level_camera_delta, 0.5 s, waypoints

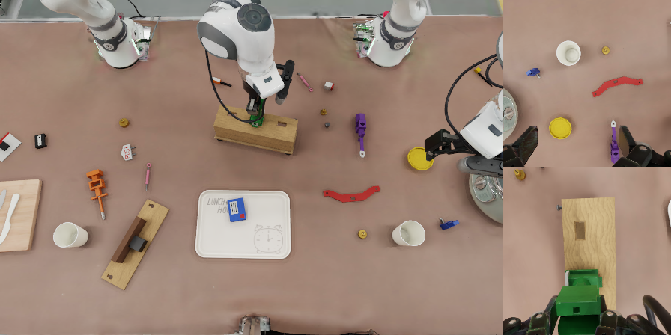R -2 850 499, 0 100 0, -22 0 -97, 41. L 428 669 250, 1 100 -4, -99 2 17, 84. Camera 1050, -2 94 33, 100 2 0

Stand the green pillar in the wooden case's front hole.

R500506500500501501460 L500500500
